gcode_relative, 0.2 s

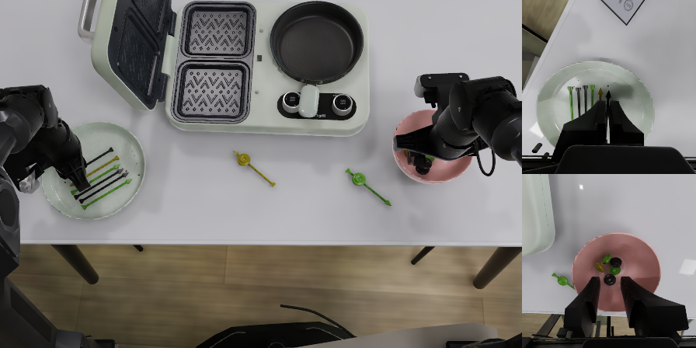R 322 -246 54, 10 2 -100, 5 -100 -2, 31. L 318 348 26, -4 7 -100, 84 55 0, 2. Camera 2 -4 857, 34 4 -94, 0 -100 -4

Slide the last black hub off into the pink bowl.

T1 G91 G1 X2.2 Y-0.1 Z0.3 A0.3 B-0.2 C0.0 S31.6
T2 G91 G1 X0.3 Y-0.4 Z-0.1 A0.0 B0.0 C0.0 S0.0
